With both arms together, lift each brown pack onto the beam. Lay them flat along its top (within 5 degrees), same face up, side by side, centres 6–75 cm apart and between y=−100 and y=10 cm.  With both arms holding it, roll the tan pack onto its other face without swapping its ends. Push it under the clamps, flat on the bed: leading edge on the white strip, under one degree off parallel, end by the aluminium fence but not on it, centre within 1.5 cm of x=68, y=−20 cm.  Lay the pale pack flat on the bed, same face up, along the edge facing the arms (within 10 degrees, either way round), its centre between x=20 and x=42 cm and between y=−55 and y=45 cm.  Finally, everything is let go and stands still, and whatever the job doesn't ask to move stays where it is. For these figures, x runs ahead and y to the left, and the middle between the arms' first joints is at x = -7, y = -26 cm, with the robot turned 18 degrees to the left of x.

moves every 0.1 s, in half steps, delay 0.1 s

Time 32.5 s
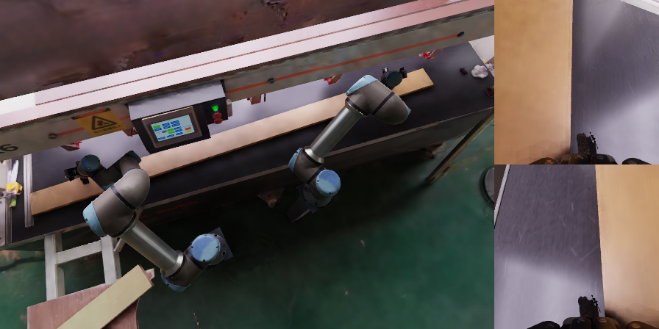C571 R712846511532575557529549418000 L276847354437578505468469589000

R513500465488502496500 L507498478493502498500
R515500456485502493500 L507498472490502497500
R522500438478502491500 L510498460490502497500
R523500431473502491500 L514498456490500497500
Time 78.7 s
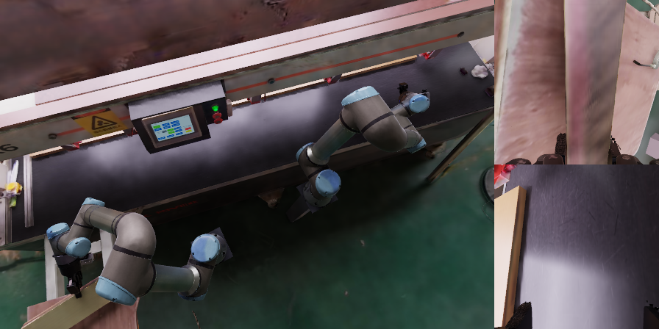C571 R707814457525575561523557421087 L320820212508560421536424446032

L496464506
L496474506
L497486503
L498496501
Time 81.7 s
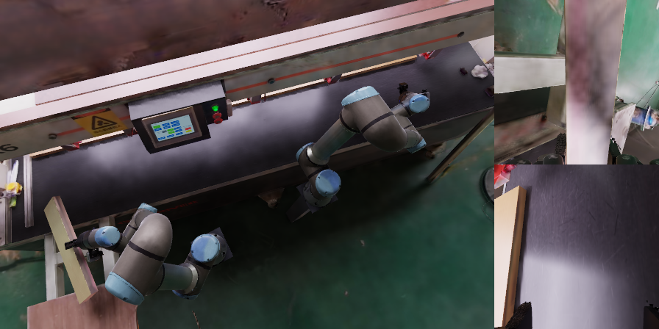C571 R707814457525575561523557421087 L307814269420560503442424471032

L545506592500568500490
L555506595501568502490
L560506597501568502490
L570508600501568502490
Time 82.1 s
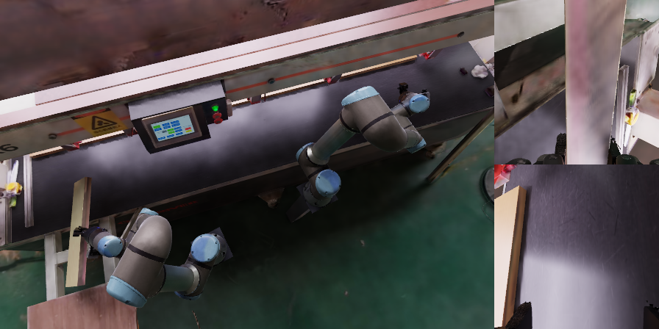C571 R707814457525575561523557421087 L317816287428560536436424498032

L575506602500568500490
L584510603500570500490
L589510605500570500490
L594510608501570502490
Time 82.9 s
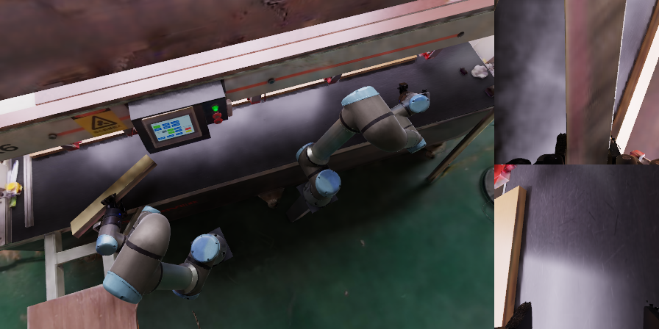C571 R707814457525575561523557421087 L349820325480559578457423548032

L605528608500566500490
L588524591502554499490
L574520577502546499490
L547522546502528499490
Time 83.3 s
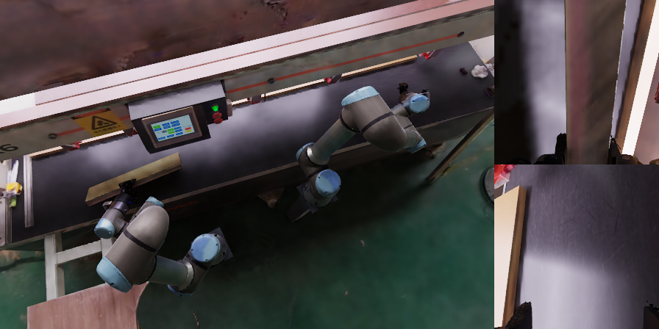C571 R707814457525575561523557421087 L365825342508559580476423560032

L534522532500520500490
L513528512500508500490
L507526508
L503520501
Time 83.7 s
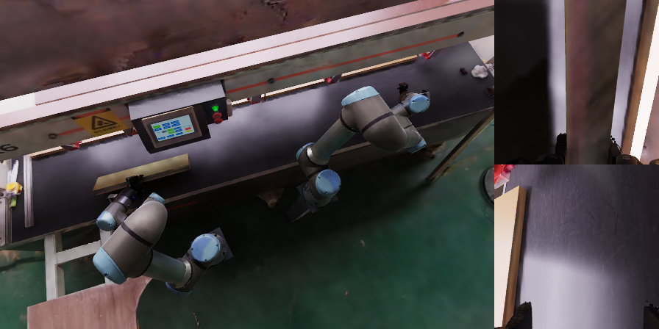C571 R707814457525575561523557421087 L369830346515560579482423562032

L502508499
hold
hold
hold
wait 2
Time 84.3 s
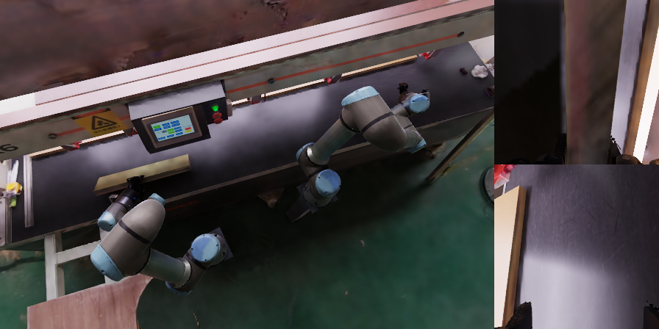C571 R707814457525575561523557421087 L369831346515559579482423561032

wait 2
L502502499
L502508499
L502506499500500500534
L500504500500500500534
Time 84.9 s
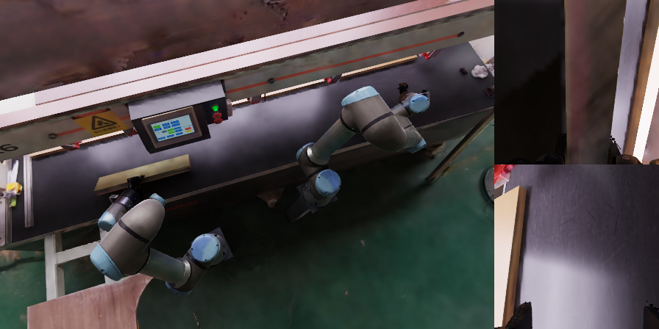C571 R707814457525575561523557421087 L370832346515559579482423561032

L500500500500500500534
L500502500500500500526
L499510503500500500514
L500518504
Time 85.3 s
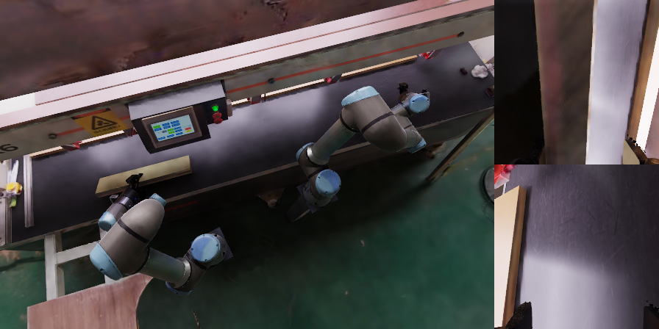C571 R707814457525575561523557421087 L370832346515559579482423561066

L501528502
L501530497
L502526495
L502522495
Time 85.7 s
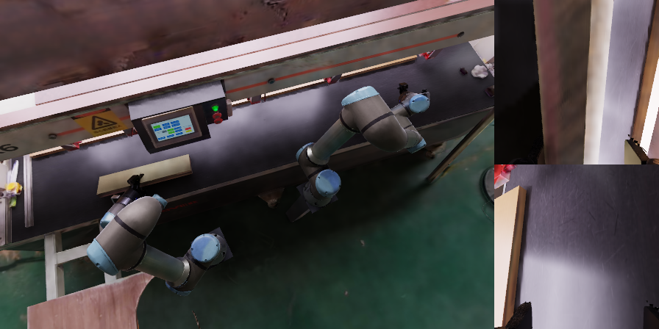C571 R707814457525575561523557421087 L369836346515559579482423561066

L502522495
L502524495
L500518496
L504510492
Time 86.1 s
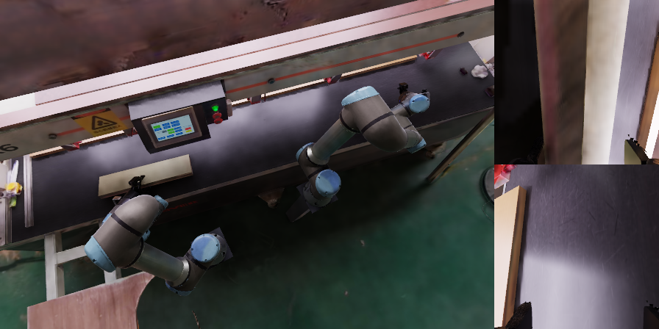C571 R707814457525575561523557421087 L370839346515559579482423561066

L504508488
L505508485
L505506485
L505504485
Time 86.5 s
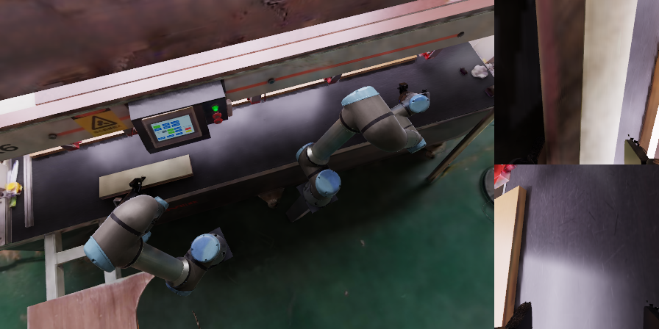C571 R707814457525575561523557421087 L370840344515559579482423561066

L504504488
L502502489
L505502490
L505502490
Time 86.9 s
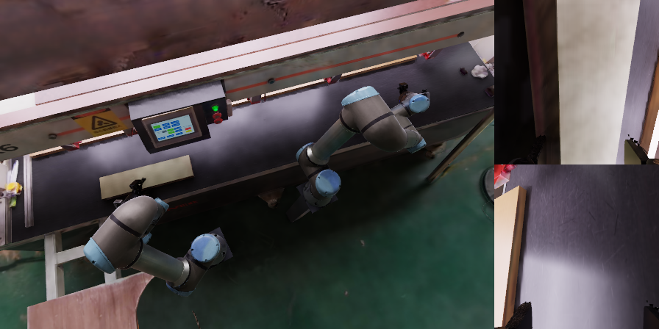C571 R707814457525575561523557421087 L371841342515559579482423561066

L505502490
L503502490
L504502492
L502502495
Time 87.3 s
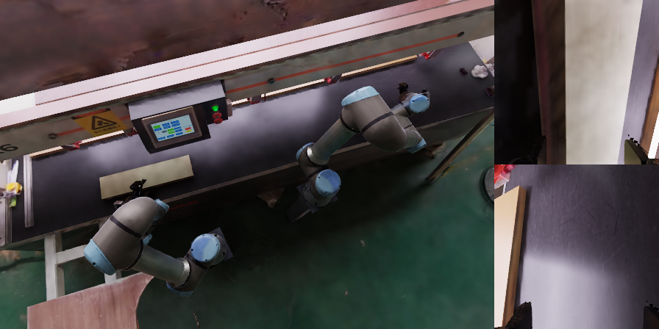C571 R707814457525575561523557421087 L371840340515559579482423561066

L502504495
L502502493
L504502492
L504502492
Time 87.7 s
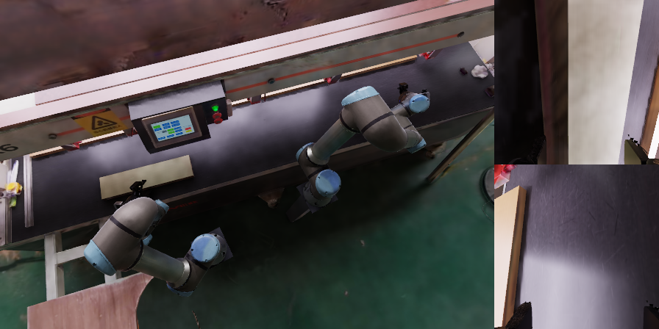C571 R707814457525575561523557421087 L371840340515559579482423561066

L504504492
L502502493
L504502492
L504502494
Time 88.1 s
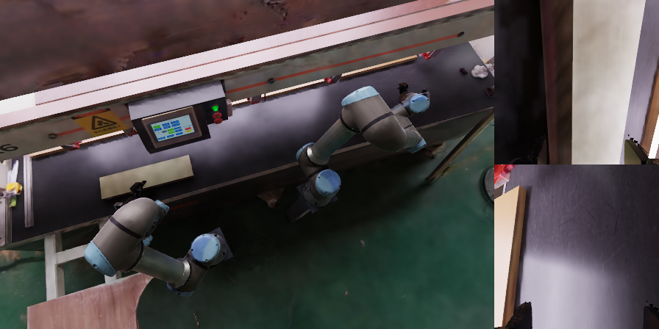C571 R707814457525575561523557421087 L372840339515559579482422561066

L504504492
L502502495
L500502496
hold
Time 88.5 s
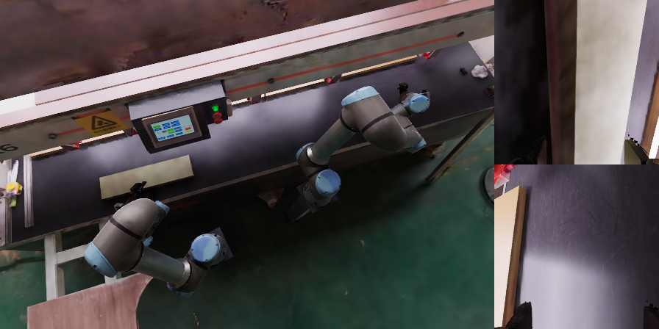C571 R707814457525575561523557421087 L372841338515559579482422561066

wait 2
L505488485
L507474474
L505446462491498499500
L498432460485496499500
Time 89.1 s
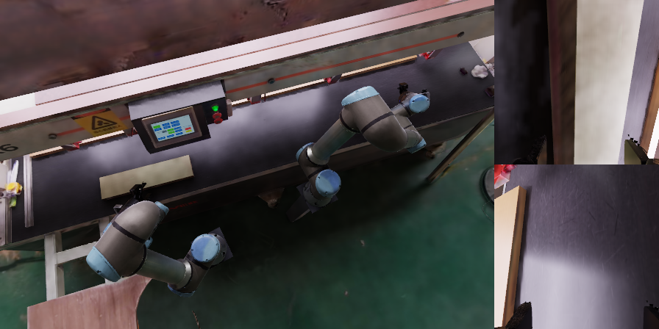C571 R707814457525575561523557421087 L373837334516560579482423562066

L487402454472494500512
L477386451466492500512
L473374452461492500518
L474380454461492500507
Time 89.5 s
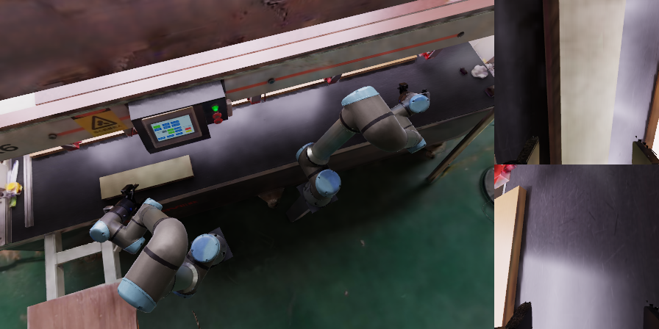C571 R707814457525575561523557421087 L370817325513574566478437575078

L480406465470494499509
L486428473478494500500
L493468488489496500500
L496486495
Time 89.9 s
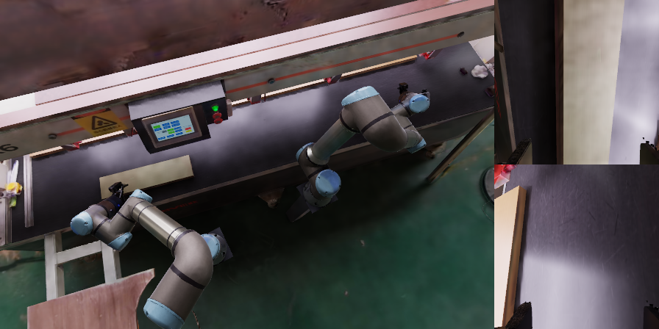C571 R707814457525575561523557421087 L367803320511583554475449582087

hold
hold
hold
hold
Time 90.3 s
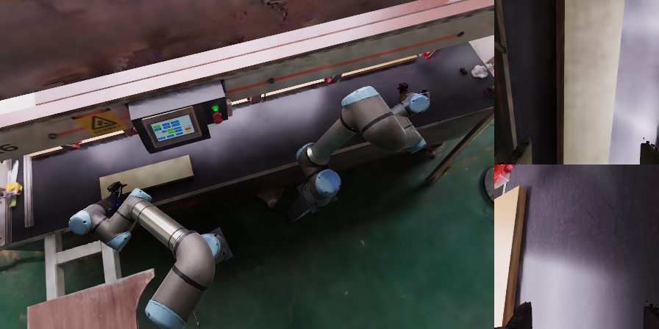C571 R707814457525575561523557421087 L367803320510583554475450583087

hold
hold
hold
hold
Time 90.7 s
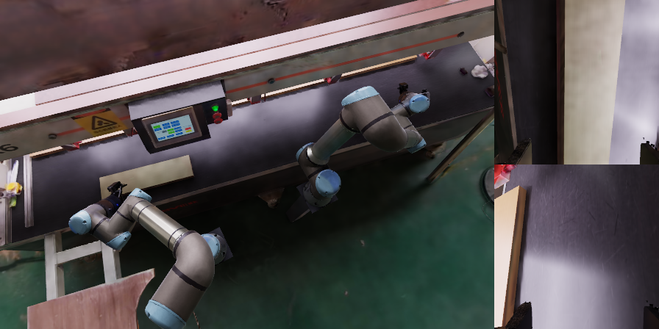C571 R707814457525575561523557421087 L367803320510584554475450583087

hold
hold
hold
hold
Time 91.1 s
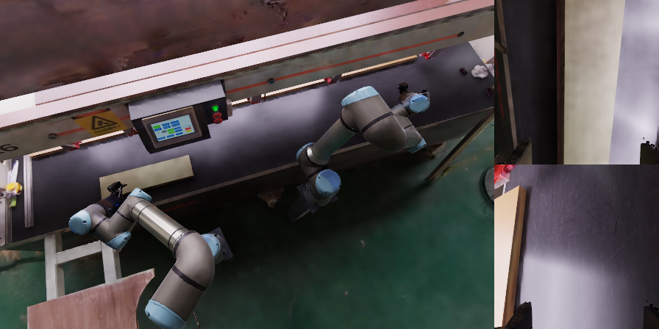C571 R707814457525575561523557421087 L367803320510584554475450583087

hold
hold
hold
hold
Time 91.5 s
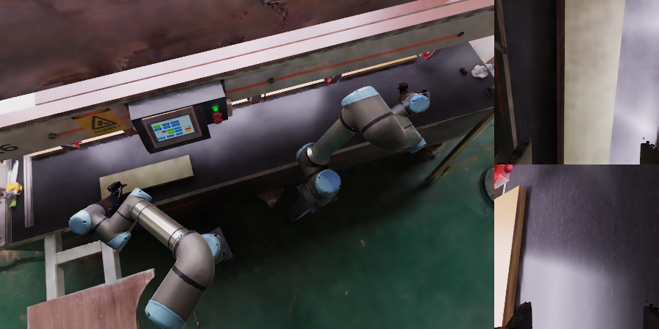C571 R707814457525575561523557421087 L367803320510584554475450583087

done
